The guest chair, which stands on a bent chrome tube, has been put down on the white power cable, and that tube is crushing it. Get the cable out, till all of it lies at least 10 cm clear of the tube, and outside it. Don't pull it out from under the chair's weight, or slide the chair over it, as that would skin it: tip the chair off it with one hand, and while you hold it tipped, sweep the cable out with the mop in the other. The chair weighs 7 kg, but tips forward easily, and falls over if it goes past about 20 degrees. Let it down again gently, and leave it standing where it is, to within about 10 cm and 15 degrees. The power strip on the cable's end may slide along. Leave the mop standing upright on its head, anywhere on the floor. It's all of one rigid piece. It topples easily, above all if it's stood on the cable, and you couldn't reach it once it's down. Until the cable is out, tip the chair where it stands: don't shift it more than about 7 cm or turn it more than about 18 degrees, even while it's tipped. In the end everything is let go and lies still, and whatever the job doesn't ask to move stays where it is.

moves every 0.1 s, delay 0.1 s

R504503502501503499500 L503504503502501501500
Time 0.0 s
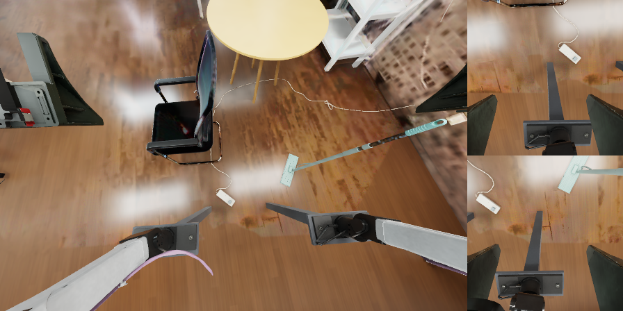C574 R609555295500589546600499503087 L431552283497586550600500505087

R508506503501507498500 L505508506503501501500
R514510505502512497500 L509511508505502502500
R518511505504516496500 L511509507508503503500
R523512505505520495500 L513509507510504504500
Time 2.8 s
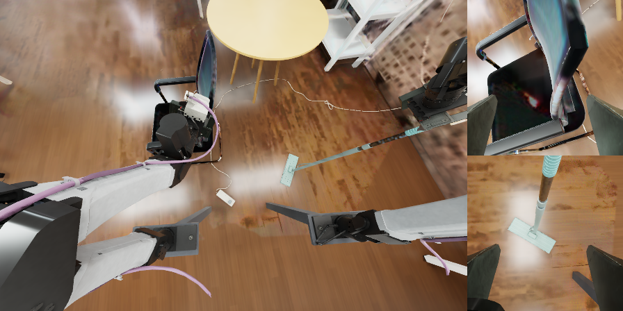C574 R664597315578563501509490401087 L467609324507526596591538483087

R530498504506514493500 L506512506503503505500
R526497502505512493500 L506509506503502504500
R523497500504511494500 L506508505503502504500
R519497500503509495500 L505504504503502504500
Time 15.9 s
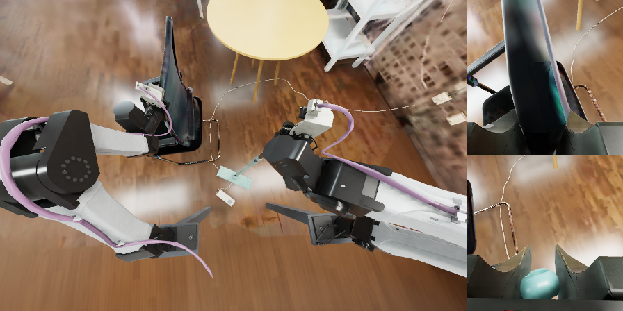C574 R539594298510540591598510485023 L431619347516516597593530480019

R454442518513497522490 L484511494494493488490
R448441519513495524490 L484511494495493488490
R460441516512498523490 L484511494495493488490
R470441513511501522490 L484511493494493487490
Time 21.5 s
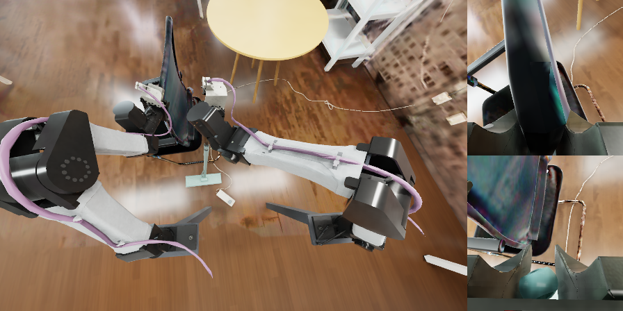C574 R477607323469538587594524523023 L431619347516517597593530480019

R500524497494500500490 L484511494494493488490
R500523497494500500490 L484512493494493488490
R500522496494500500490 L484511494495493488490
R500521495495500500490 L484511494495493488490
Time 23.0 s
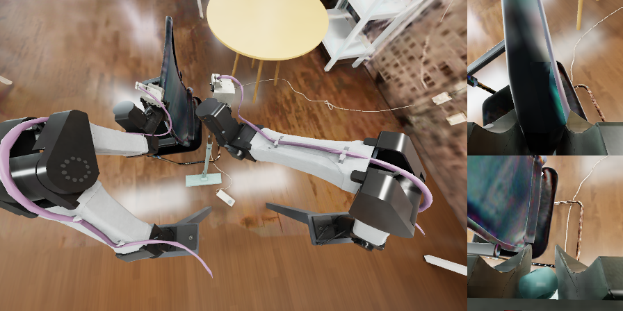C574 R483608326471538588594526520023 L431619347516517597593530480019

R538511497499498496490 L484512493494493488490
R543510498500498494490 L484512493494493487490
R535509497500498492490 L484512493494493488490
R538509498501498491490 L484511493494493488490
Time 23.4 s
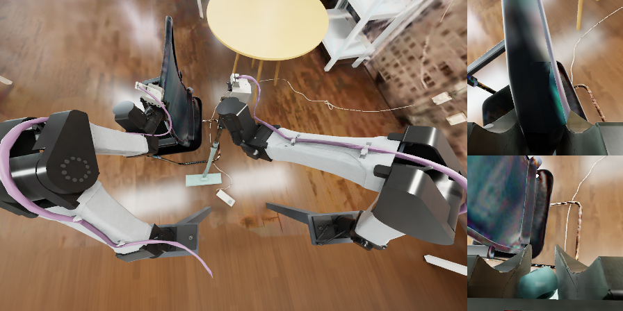C574 R492608328470537588594529519023 L431619347516517597593530480019

R543507499502498490490 L484511494494493488490
R544507499502498488490 L484511494495493488490
R548506501503499486490 L484511494495493488490
R552505501504499484490 L484511493494493488490
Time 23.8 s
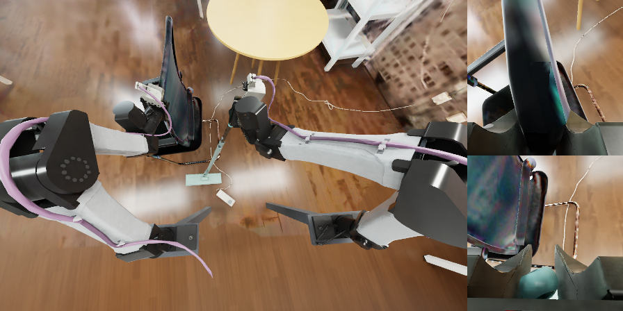C574 R503610330470537588593533517022 L431619347516517597593530480019

R558505503505499482490 L484512493494493488490
R547504502505499481490 L484511494495493488490
R550503503506499478490 L484511494494493488490
R555502505508499475490 L484512493494493488490
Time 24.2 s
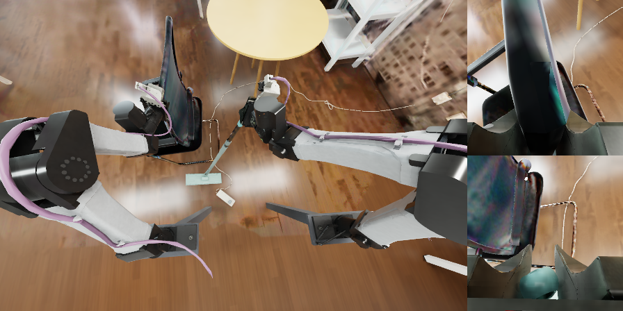C574 R513611331470537588592535517022 L431619347516517597593530480019

R564502507508500473490 L484511494495493488490
R556501506508500473490 L484511494495493488490
R557498507508500474490 L484512493494493488490
R563496510508500473490 L484512493494493488490
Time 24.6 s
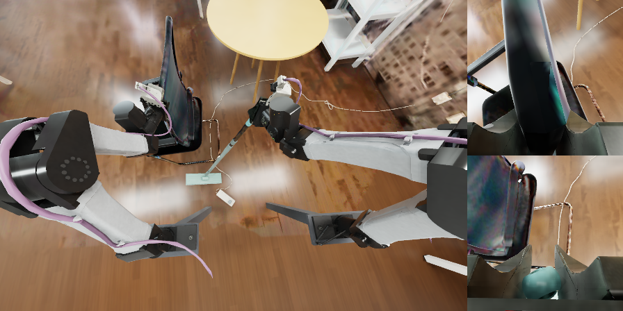C574 R522613333470536588592536517022 L431619347516517597593530480019

R561495510508500472490 L484511493494493488490
R564493512509500472490 L484511494495493488490
R564491512509499472490 L484511494495493488490
R560492511509500472490 L485512493494493488490
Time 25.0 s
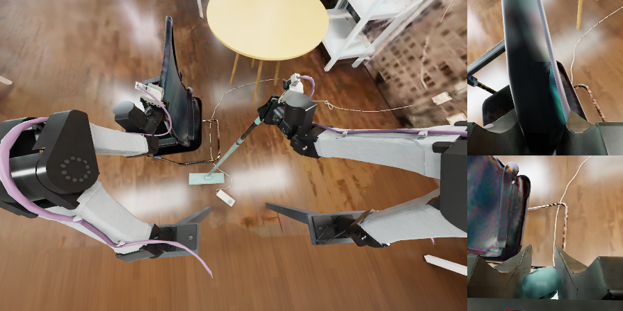C574 R533614336470537588592537516022 L431619347516517597593530480019

R562490513510500472490 L485512493494493488490
R564489513510499472490 L485512493494493488490
R561488512510499472490 L484511494494493488490
R563487513510499472490 L484511494495493488490
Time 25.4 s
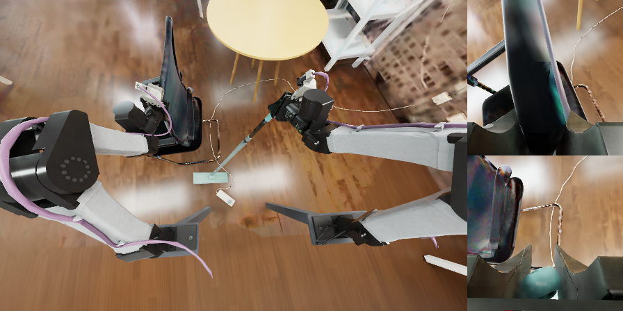C574 R544614340470537588591537515022 L431619347516517597593530480019

R563485513511499472490 L484511494495493488490
R557486511511499472490 L485512493494493488490
R558485512511499472490 L485512493494493488490
R560484513511499472490 L484511493494493488490
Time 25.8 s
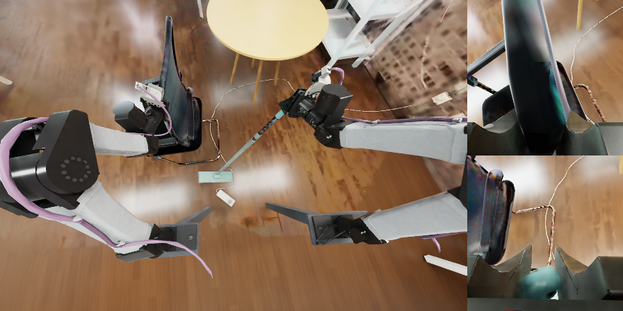C574 R556614344470537588592537515022 L431619347516517597593530480019

R558483513511499472490 L484511494494493488490
R561483514512500472490 L485511494495493488490
R560481516512498472490 L484511494495493488490
R552480514512497472490 L484512493494493488490
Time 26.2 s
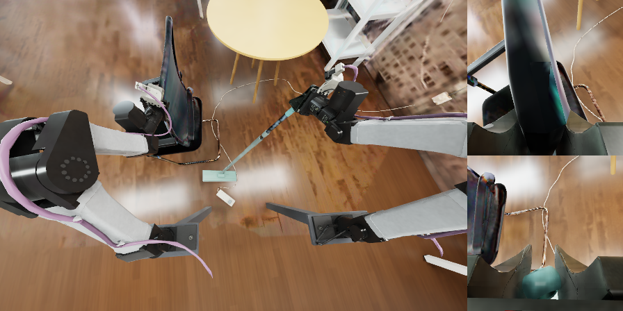C574 R567614347472538588592538513022 L431619347516517597593530480019

R555479517513497471490 L484512493494493488490
R556478520513496471490 L485511493494493488490
R554477521513496471490 L485511494495493488490
R558477523514498471490 L485511494495493488490
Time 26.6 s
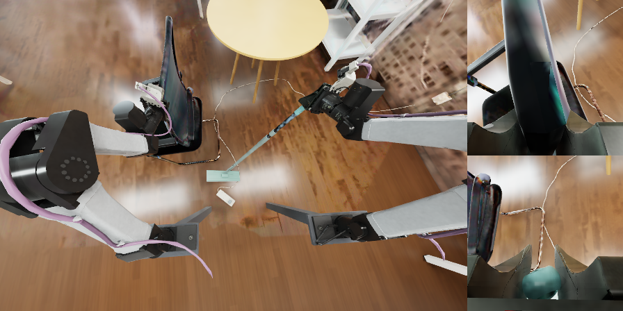C574 R578614349471539588591538514022 L431619347516517597593530480019

R560477525514498470490 L484512493494493488490
R556476524514498470490 L484513493494493488490
R561475524515499469490 L485512493494493488490
R563474525515499469490 L485512493494493488490
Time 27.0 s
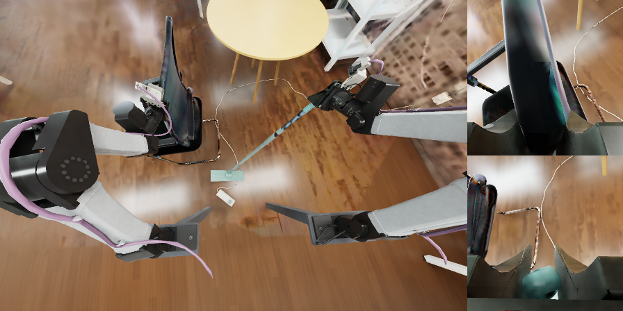C574 R587615352469539587591539515022 L431619347516517597593530480019

R558478522513499472490 L484511494495493488490
R558482521511499474490 L485511494495493488490
R557484519510499475490 L485512493494493488490
R552486517509499475490 L484512493494493488490
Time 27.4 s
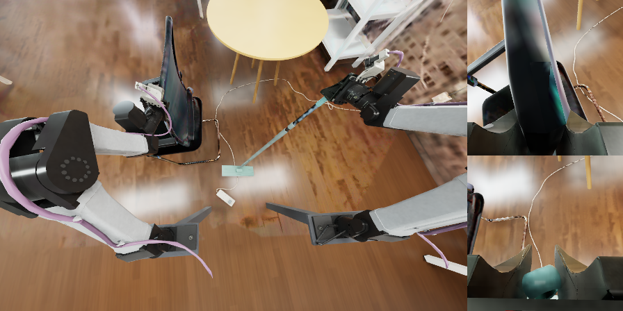C574 R601611358472535589593532517022 L431619347516517597593530480019

R554486516508499475490 L484512493494493488490
R556486517508498475490 L484511494495493488490
R552486515509498475490 L485511494495493488490
R555485516509499475490 L485512493494493488490
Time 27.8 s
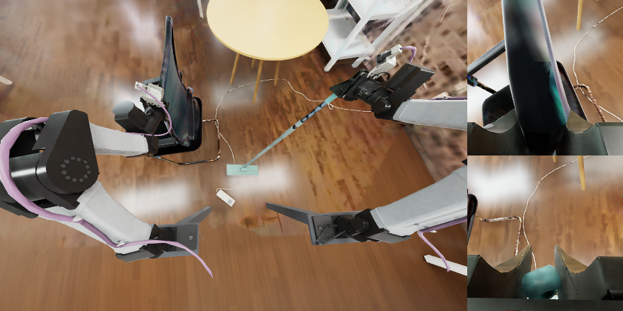C574 R611611362472536589593532517022 L431619347516517597593530480019

R557484517509498475490 L485512493494493488490
R554484516509498474490 L485512493494493488490
R558483516510499474490 L484511494494493488490
R560482517509499474490 L484511494495493488490
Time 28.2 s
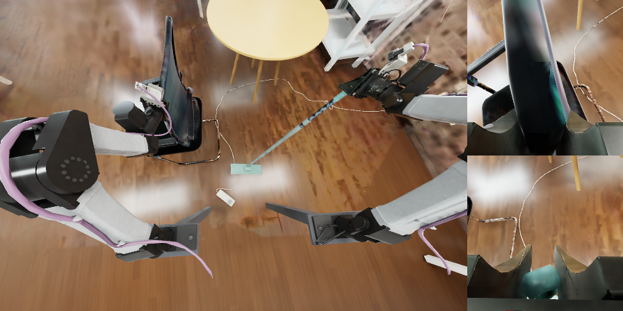C574 R623611366471536589593533517022 L431619347516517597593530480019

R553482516509499474490 L485511494495493488490
R555481515509499474490 L485512493494493488490
R556482516509498474490 L485512493494493488490
R559482516509498474490 L484511493494493488490
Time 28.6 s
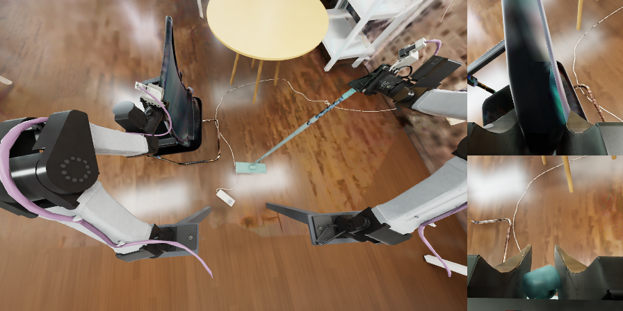C574 R634611370472537589593532516022 L431619347516517597593530480019

R559482514509498474490 L484511494495493488490
R554482513509498474490 L485511494495493488490
R549482512509498474490 L485512493494493488490
R533496506505498479490 L485512493494493488490
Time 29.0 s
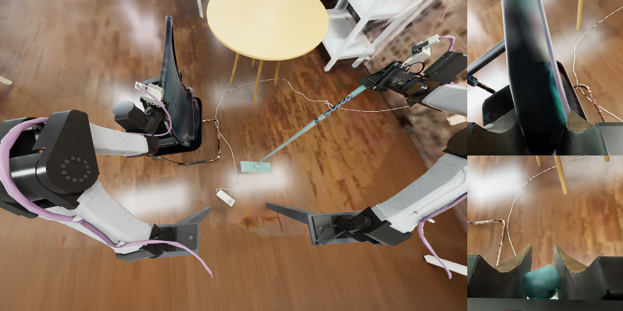C574 R645611373472537589594531517022 L431619347516517597593530480019

R521506500502498483490 L485512493494493488490
R513514497500498486490 L485511494495493488490
R512514497500499486490 L485511494495493488490
R510520495498499489490 L485512493494493488490
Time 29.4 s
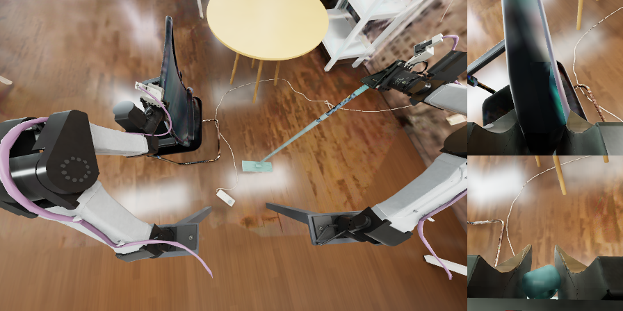C574 R647611374471536589593531517022 L431619347516517597593530480019

R507525494496499491490 L485512493494493488490
R506529493495499492490 L485512493494493488490
R505532492494499493490 L484511494495493488490
R504534491494499494490 L484511494495493488490
R503537490493499495490 L485512493494493488490
R501539489492499496490 L485512493494493488490
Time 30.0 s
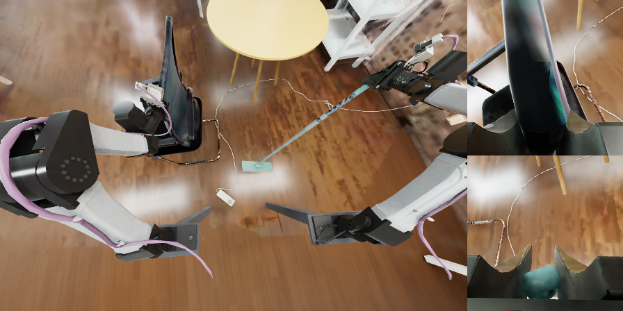C574 R647611374471536589593532517022 L431619347516517597593530480019

R501542488492499496490 L485512493494493488490
R500543488492499497490 L484511494494493488490
R500543488491499497490 L484511494495493488490
R500544487491500497490 L485511494495493488490
R501543488492500496490 L485511493494493488490
R500543487491500496490 L485512493494493488490
R500544487491500497490 L485511494495493488490
R501544487491500496490 L485511494495493488490
R500544487491500496490 L485512493494493488490
R500544487491500496490 L485512493494493488490
R501532483493500498490 L485512493494493488490
R502521478496501501490 L485511493494493488490
R503511465499501501490 L485511494495493488490
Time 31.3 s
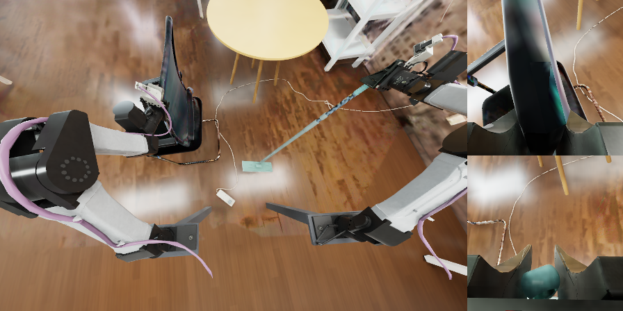C574 R647611374470535589593533518022 L430619347516517597593530480019

R504502453501502501490 L485511494495493488490
R503497449501502500490 L485512493494493488490
R502492450502502500490 L485512493494493488490
R499488457502501500490 L485512493494493488490
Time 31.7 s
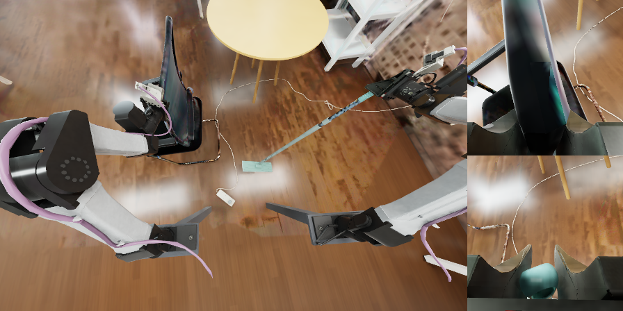C574 R650610362472530591592534517022 L430619347516517597593530480019

R499482457503501500490 L485511494495493488490
R499476456504501500490 L485511494495493488490
R498476463504500500490 L485512493494493488490
R497471471505499501490 L485512493494493488490
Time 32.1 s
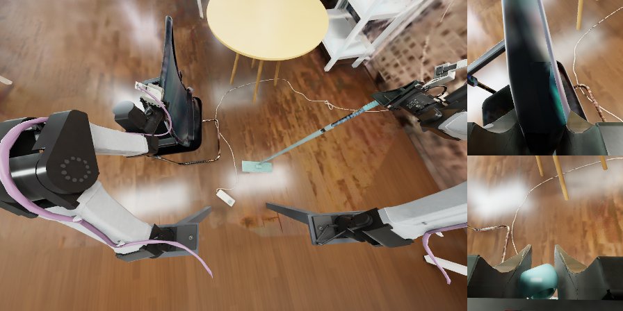C574 R651608350474528592593534516022 L430619347516517597593530480019

R494465476506498501490 L485512493494493488490
R493459482506498500490 L484511494494493488490
R493454488505498500490 L485511494495493488490
R490445491505498500490 L485511494495493488490
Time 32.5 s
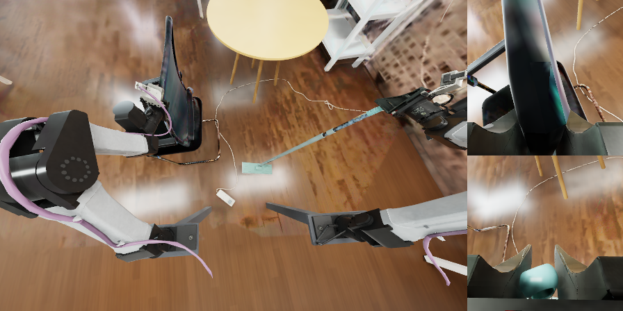C574 R652607344475527593593534515022 L430619347516517597593530480019

R488438491506498500490 L485512493494493488490
R482436490506498500490 L485512493494493488490
R475436490506498500490 L485512493494493488490
R463445489506499500490 L485511494495493488490
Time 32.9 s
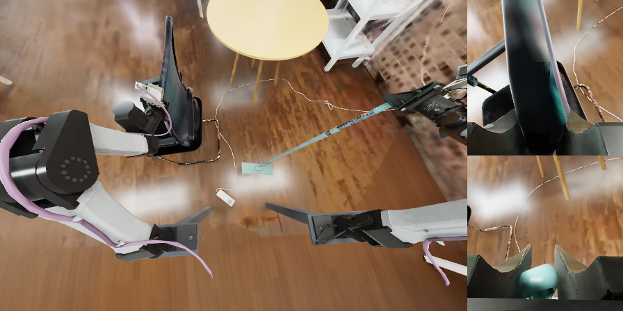C574 R651598342475527593593534515022 L430619347516517597593530480019

R454457487505500500490 L485511494495493488490
R459469490504500501490 L485512493494493488490
R460475490503501503490 L485512493494493488490
R458479488502502503490 L485512493494493488490
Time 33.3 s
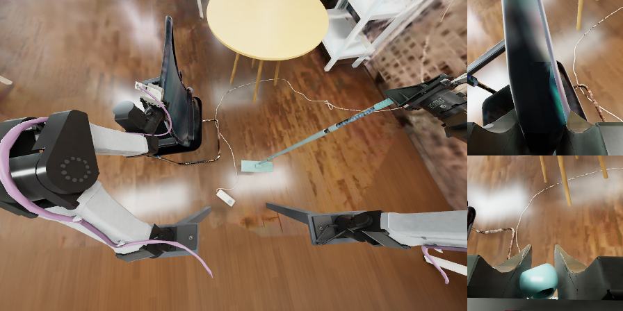C574 R640591339475525594594531517022 L430619347516517597593530480019

R454477488503502503490 L485511494495493488490
R451474488504502502490 L485511494495493488490
R454472488505503502490 L485512493494493488490
R455471488505504501490 L485512493494493488490
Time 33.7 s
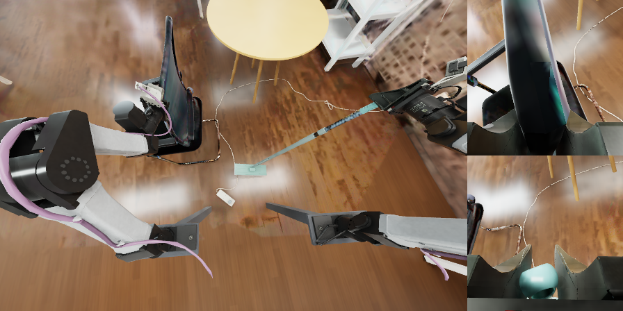C574 R626592336474526593593533516022 L430619347516517597593530480019

R471472491506504501490 L485512493494493488490
R473473492506505501490 L485511494495493488490
R469474491506505500490 L485511494495493488490
R461472489507505499490 L485512493494493488490
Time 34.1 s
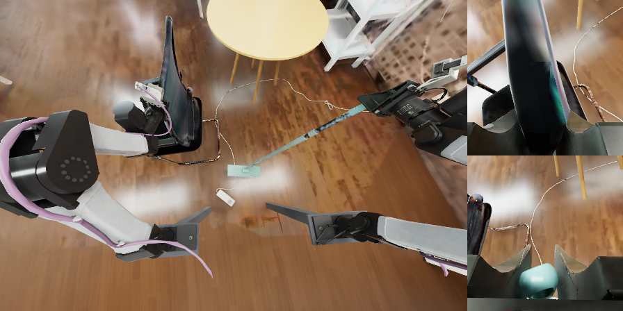C574 R614591333475527593593534515022 L430619347516517597593530480019

R472472492507504500490 L485512493494493488490
R475473493507505502490 L485512493494493488490
R471472492508506502490 L485511494494493488490
R461470490509505502490 L485511494495493488490
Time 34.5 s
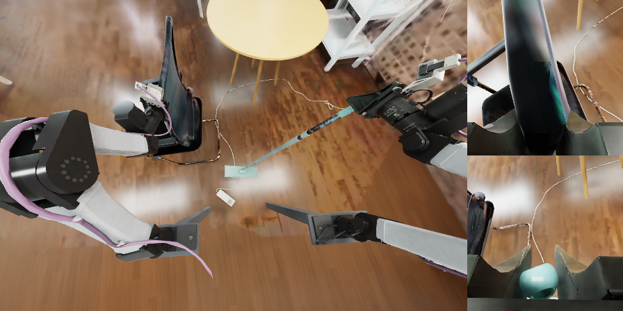C574 R603591331476527593593532515022 L430619347516517597593530480019

R473470493508505503490 L485511494495493488490
R475470494508506504490 L485512493494493488490
R472469493509507504490 L485512493494493488490
R463467491510506504490 L485512493494493488490
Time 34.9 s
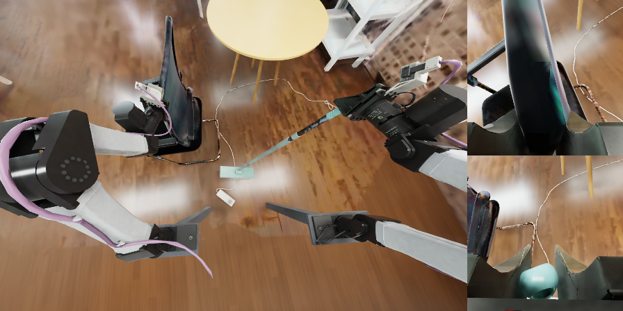C574 R591591329476527593593532515022 L430619347516517597593530480019

R476468493510506504490 L485511494495493488490
R478466495510508505490 L485511494495493488490
R474464495510508505490 L485512493494493488490
R467460494512508505490 L485512493494493488490
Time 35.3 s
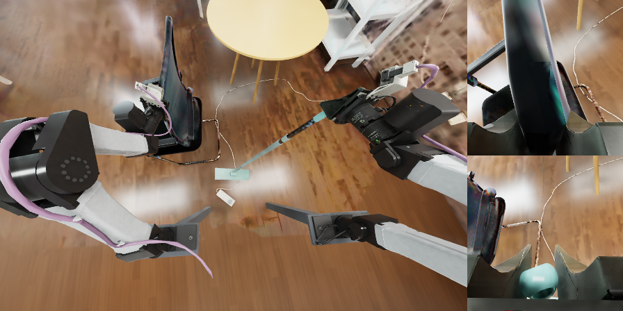C574 R579591326476528593594532515022 L430619347516517597593530480019

R480461496512508506490 L485512493494493488490
R481460496511509507490 L485511494495493488490
R476459496511509508490 L485511494495493488490
R467457496512508508490 L485512493494494488490
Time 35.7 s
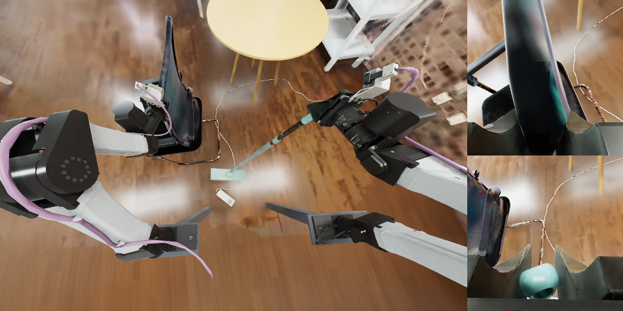C574 R568591323477527593594532514022 L430619347516517597593530480019

R478457499512508508490 L485512493494493488490
R478457502511508509490 L485512493494493488490
R473455504511509510490 L485511494495493488490
R464452504512508510490 L485511494495493488490
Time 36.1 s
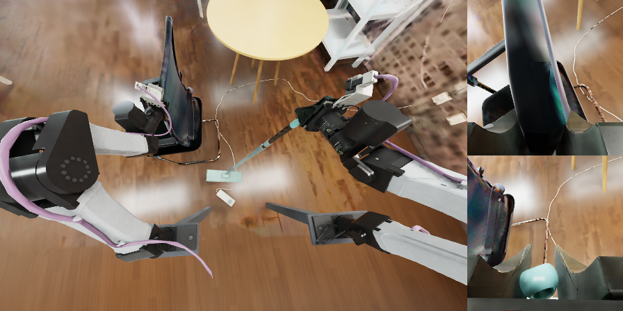C574 R557592319478528594594531513022 L430619347516517597593530480019

R475450506512508510490 L485512493494493488490
R475449507512509512490 L485512493494494488490
R471447506512509512490 L485512493494493488490
R462446505513509512490 L485511494495493488490
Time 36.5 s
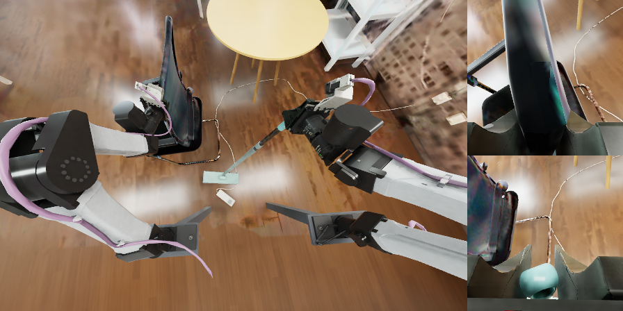C574 R546593317479529593595530512022 L430619347516517597593530480019

R461446504512509513490 L485511494495493488490
R461446504512510514490 L485512493494493488490
R468446505511510515490 L485512493494494488490
R470452505511509515490 L485512493494494488490
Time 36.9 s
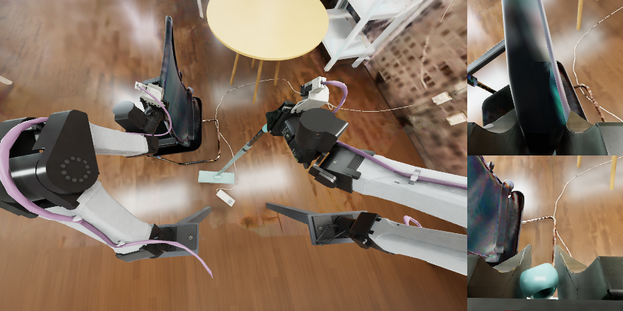C574 R532593316480528594595529511022 L430619347516517597593530480019

R470457505511509515490 L485511494495493488490
R473468505511509514490 L485511494495493488490
R478475506511508514490 L485512493494494488490
R487478509511508514490 L485512493494494488490
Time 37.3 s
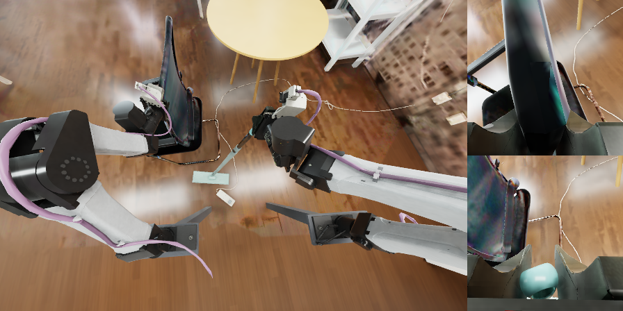C574 R522597314481528594595530510022 L430619347516517597593530480019

R493479510511508513490 L485512493494494488490
R499485506508507509490 L485511494495493488490
R504491500505505504490 L485511494495493488490
R505487499504504504490 L485512493494494488490
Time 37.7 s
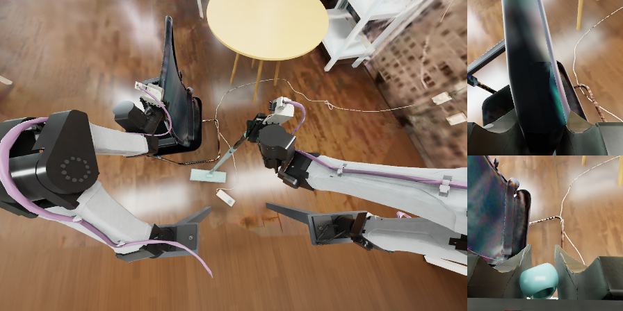C574 R519605315483527595595532508022 L430619347516517597593530480019

R504493497503502501490 L485512493494494488490
R503496496502501499490 L485512493494494488490
R504501495501500498490 L485511494495493488490
R504503495 L485511494495493488490
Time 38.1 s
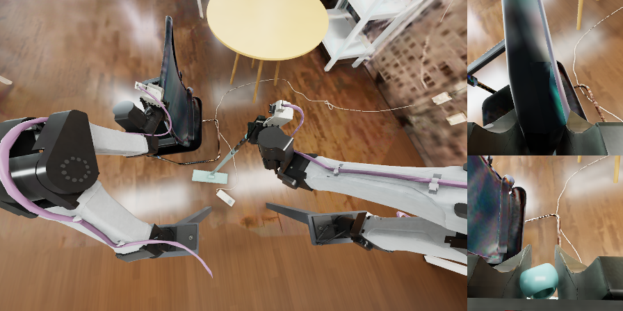C574 R520607315484528595595530507022 L430619347516517597593530480019

R505508494500500496490 L485512493494494488490
R505512493499500495490 L485512493494494488490
R506515492499499494490 L485511493494494488490
R506517492498499494490 L485511494495493488490
R509519491498499491490 L485511494495494488490
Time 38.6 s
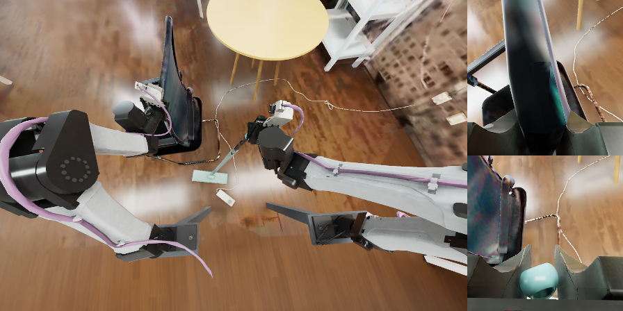C574 R520607315484528595595530507022 L430619347516517597593530480019

R511521491498499488490 L485512493494494488490
R513523491498499485490 L485512493494494488490
R515524490498499483490 L485511494495494488490
R514524490498499484490 L485511494495494488490
R514524490498499484490 L485512493494494488490
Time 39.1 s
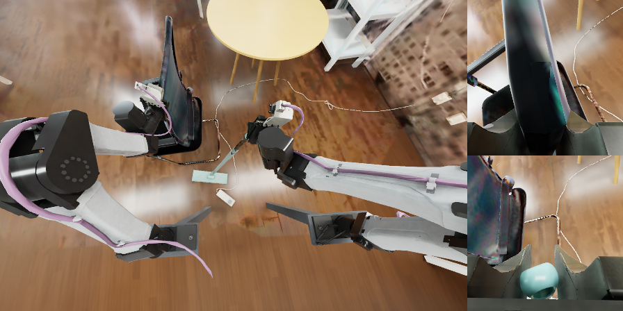C574 R520607315485527595595530507022 L430619347515517597593530480019

R514524490498499484490 L485512493494494488490
R514524490498498484490 L485512494494494488490
R514524490498498484490 L485511494495494488490
R514524490498498484490 L485511494495494488490
R514524490497498484490 L485512493494494488490
R514524489497498484490 L485512493494494488490
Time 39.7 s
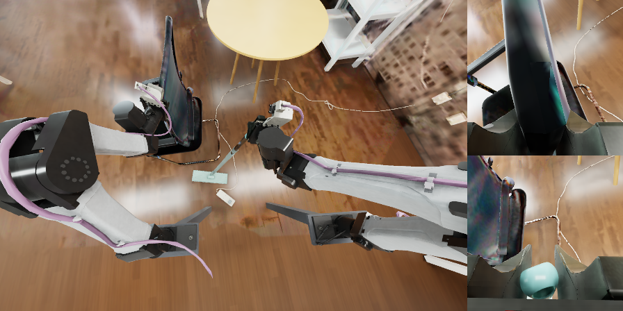C574 R520607315485527595595530507022 L430619347515517597593530480019

R514524489497498484490 L485511494495494488490
R519523491498499485490 L485511494495494488490
R523522493498499486490 L485512493494494488490
R530522496498499486490 L485512493494494488490
R534521497497499486490 L485511494495494488490
R540520498497499486490 L485511494495494488490
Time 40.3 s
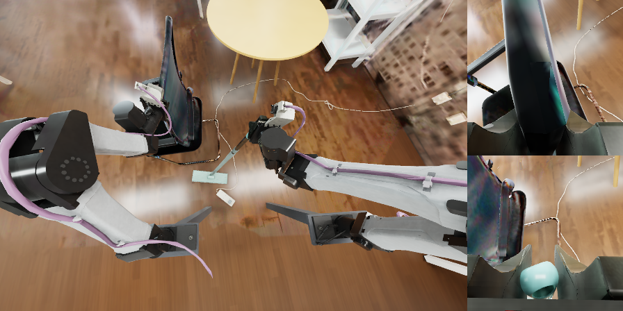C574 R522607316485526595595531507022 L430619347515517597593530480019

R543518499498498485490 L485512493494494488490
R549517499498498483490 L485512493494494488490
R553517500499498481490 L485511493494494488490
R542514497499497480490 L485511494495494488490
